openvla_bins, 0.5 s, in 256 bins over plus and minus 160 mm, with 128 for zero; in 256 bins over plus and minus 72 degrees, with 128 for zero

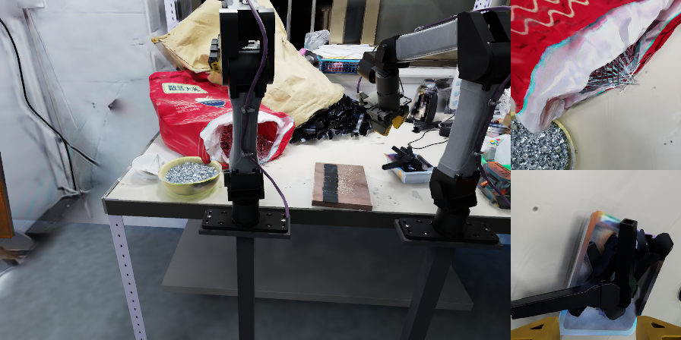R 389 -120 1020, 29 68 67, 82 -54 18, 33. L -43 -268 945, 3 57 82, 100 5 -7, 93. Camera 521, 0 -88 -47

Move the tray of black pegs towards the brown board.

138 127 131 132 141 134 87 128 128 128 128 128 128 255
